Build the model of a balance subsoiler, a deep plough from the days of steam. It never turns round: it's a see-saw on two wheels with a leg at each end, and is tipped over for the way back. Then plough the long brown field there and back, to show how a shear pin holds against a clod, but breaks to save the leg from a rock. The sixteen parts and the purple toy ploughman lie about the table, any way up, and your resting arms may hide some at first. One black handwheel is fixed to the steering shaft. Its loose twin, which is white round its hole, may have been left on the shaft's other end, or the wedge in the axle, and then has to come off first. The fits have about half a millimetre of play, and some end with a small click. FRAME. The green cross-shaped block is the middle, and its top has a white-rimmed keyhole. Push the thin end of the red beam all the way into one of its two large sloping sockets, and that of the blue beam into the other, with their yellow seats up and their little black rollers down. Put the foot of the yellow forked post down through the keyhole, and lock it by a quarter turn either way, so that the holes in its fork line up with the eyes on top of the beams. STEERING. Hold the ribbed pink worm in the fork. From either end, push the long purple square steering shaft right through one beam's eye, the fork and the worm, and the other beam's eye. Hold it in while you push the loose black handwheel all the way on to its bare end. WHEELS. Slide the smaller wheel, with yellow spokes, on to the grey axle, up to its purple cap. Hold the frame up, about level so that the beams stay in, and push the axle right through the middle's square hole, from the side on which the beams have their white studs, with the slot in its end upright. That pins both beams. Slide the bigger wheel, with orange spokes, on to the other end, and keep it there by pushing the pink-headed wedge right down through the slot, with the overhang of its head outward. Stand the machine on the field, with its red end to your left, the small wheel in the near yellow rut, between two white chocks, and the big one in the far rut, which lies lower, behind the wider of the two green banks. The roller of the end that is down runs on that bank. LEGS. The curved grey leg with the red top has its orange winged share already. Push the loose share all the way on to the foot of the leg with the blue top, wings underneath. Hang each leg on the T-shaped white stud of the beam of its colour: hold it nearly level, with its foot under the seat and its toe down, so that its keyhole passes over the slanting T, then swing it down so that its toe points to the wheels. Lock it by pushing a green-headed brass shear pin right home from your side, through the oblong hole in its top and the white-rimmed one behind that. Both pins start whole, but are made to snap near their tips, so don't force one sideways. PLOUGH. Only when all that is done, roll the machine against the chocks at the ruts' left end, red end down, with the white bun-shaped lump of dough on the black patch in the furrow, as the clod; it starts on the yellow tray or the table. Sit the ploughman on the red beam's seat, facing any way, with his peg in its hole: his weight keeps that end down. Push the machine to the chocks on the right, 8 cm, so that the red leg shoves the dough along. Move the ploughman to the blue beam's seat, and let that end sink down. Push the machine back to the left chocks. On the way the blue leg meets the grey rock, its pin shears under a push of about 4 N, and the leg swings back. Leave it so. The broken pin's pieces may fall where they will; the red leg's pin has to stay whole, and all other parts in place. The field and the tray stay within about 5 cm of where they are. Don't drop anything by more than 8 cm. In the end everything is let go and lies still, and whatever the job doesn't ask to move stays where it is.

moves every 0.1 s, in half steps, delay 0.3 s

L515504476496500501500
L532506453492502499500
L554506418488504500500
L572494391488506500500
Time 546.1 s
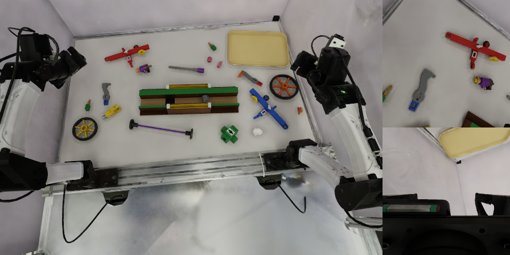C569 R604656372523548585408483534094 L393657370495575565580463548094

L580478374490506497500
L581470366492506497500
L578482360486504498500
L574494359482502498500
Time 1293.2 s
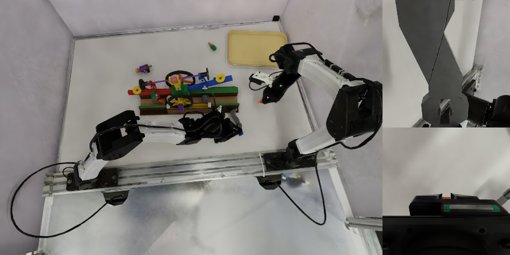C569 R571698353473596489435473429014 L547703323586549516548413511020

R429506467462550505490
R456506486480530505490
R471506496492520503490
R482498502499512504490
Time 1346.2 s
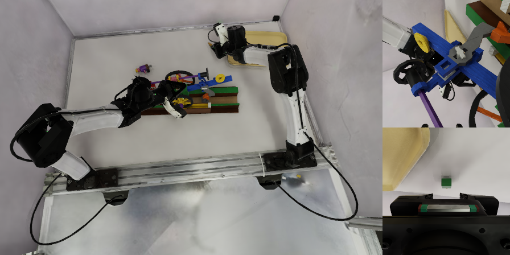C569 R528713441456559568416501445043 L492675360580528553464593506021

R499512504
R497522508
R497528508
R497530506498500498492
R497524506498500498492
R495514509500500500494
R495512507
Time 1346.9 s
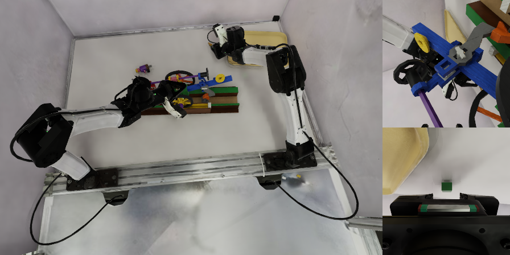C569 R527716442456559568416501445042 L492675360580528553464593506021

R497516504
R497518506
R497514504
R496508503
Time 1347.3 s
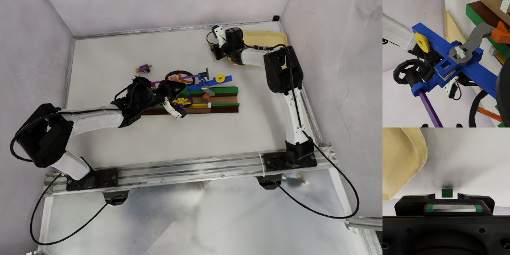C569 R527719443456559568416501445036 L492675360580528553464593506021

hold
hold
hold
R498500500500500500492
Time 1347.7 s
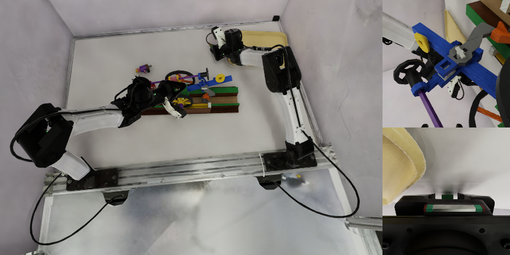C569 R526721444456559568416500445036 L492675360580528553464593506021

R498500500500500500492
R498502500500500500484
R500502498500500500484
R500502498500500500484
R500502498500500500488
R500502498500500500492
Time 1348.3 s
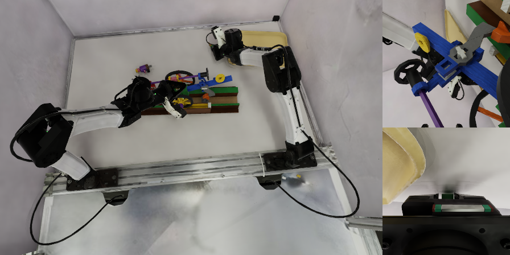C569 R526721444456559568416500445021 L492675360580528553464593506021

R500502498500500500493
R500502498500500500493
hold
hold
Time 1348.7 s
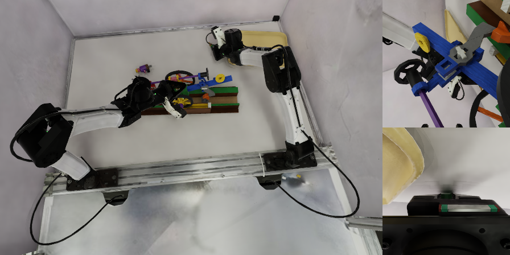C569 R526721444456559568416500445017 L492675360580528553464593506021

R502504498
R502504498
R502504498
R502504498
R502504498
R502504498
R502504498
R502504498
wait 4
R506480487496502499490
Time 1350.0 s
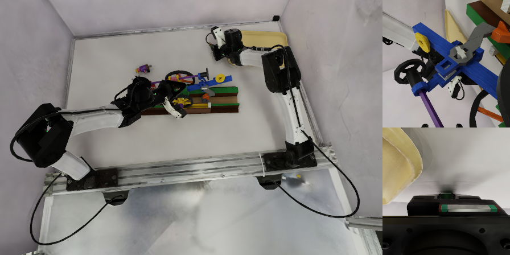C569 R526721444456559568416500445017 L492675360580528553464593506021

R511460476493502495490
R529424446489508493490
R543390418485514494490
R558364391487520494490
R564344387493526495490
R568352378494528497490
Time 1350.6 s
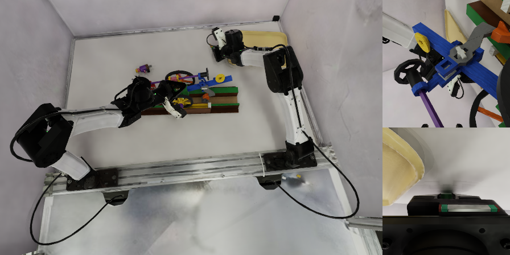C569 R528720439458562566416500446017 L492675360580528553464593506021

R574376371490528497490
R576402359482526498490
R577418350476526499490
R572426343472524502490
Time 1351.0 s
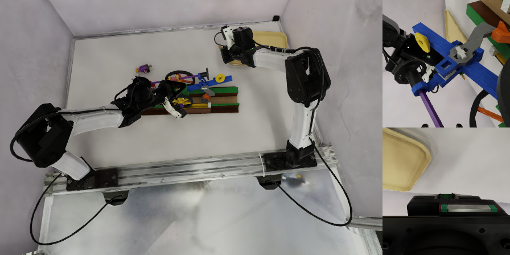C569 R536700421465567566411499455017 L492675360580528553464593506021

R567430338468522502490
R570444331466522503490
R578458328464524501490
R577480318462524499490
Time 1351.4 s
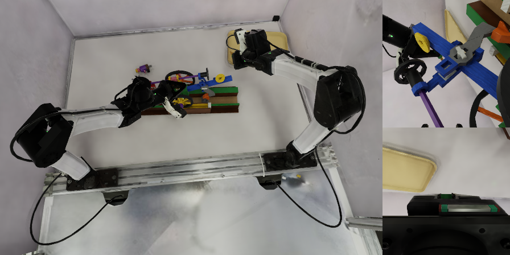C569 R546684397471572563407493465017 L492675360580528553464593506021

R574492315461522497490
R526504321472518500490
R486512332480514501490
R434524355493508505490
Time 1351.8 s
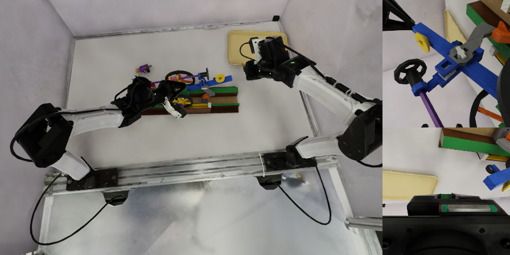C569 R554676372472578556405484474017 L492675360580528553464593506021

R410530383501510508490
R391530428515522524490
R374520464526534545490
R369512503532550570490
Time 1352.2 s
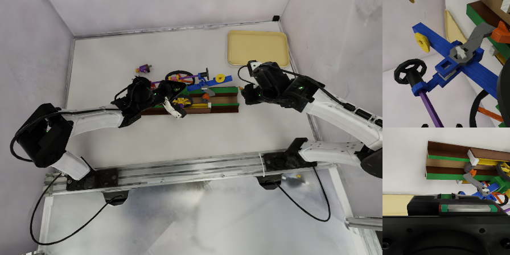C569 R543678346467581549407479470017 L492675360580528553464593506021

R366500526534560590490
R385484544532566605490
R404472549530566615490
R436458549524562618490
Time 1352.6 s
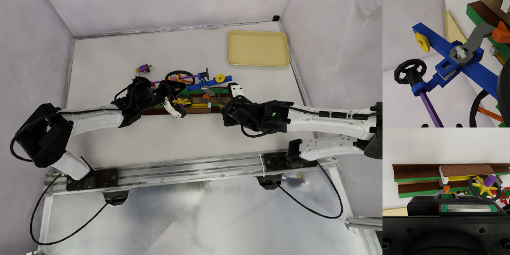C569 R526687337459572556409468474017 L492675360580528553464593506021

R459450544520558616490
R473432542514550607490
R479420541511542595490
R488424544507530570490
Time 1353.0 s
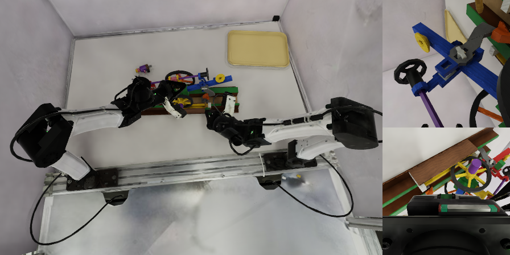C569 R513693341451546574425435491017 L492675360580528553464593506021

R498440547506520546490
R505462540505514524490
R508480531504510512490
R507490519503508504490
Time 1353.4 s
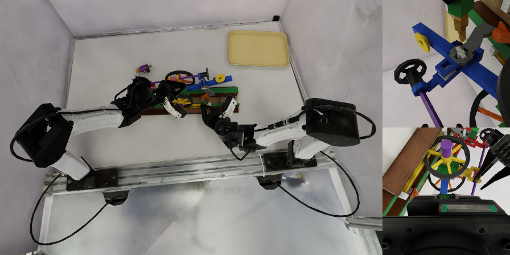C569 R507687344450523583455411497017 L492675360580528553464593506021

R506494513502506502490
R506496511
R506496511
R505498509
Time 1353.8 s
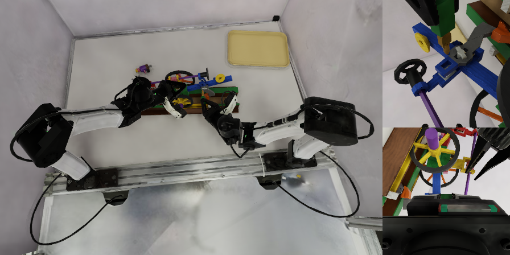C569 R508683348451518585462407498017 L492675360580528553464593506021

R505498507
R503498506
R503498506
R501498504
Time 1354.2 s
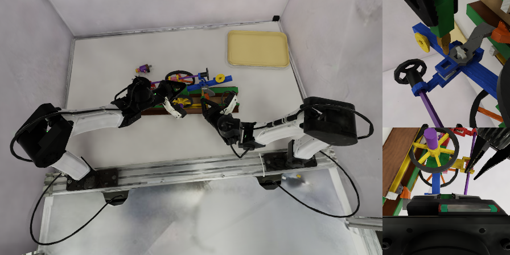C569 R508683348451518586463407498017 L492675360580528553464593506021

hold
hold
R498498498
R498496498
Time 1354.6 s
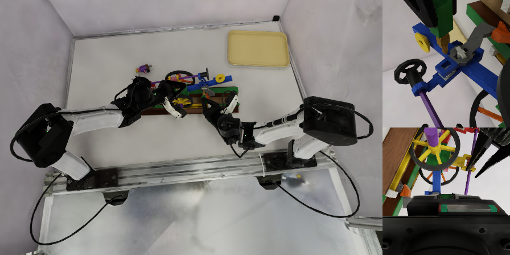C569 R508683349453517586462407498017 L492675360580528553464593506021

R498498500
R498498500
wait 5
R495494507
R490490513500500502490
R490490517
R492496517
R495510511
R499514506498494498490
